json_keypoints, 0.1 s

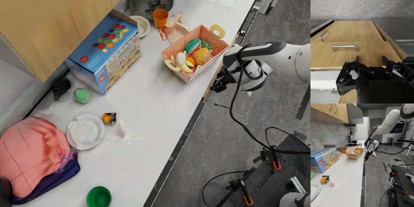R 614 -182 -67, 46 18 -87, -35 94 1, 88. Camera 348 439 906, 34 -29 -89, -65 -76 0
{"arm": {"points": [559.5, -203.3, 37.4, 632.9, -232.3, -68.0, 595.5, -130.8, -66.5]}}

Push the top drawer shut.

{"arm": {"points": [568.7, -198.9, 36.2, 642.3, -229.3, -68.6, 605.4, -127.6, -68.1]}}
